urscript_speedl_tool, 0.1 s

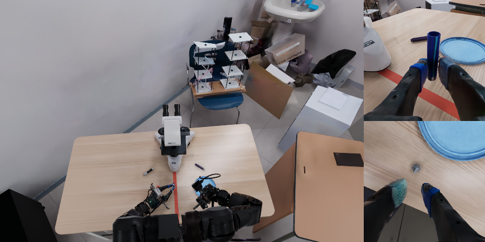R 98 1227 295, -1 100 0, 79 1 61, 20. L -79 1204 373, 79 -1 61, 61 0 -79, 12. Camera 1285, -2 83 56, 100 2 0

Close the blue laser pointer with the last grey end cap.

speedl(in_tool([-0.011, 0.010, 0.028, -0.01, 0.00, -0.05]), a=5) # right
rq_move(197) # right
speedl(in_tool([0.000, 0.000, 0.000, 0.00, 0.00, 0.00]), a=5) # left
rq_move(255) # left
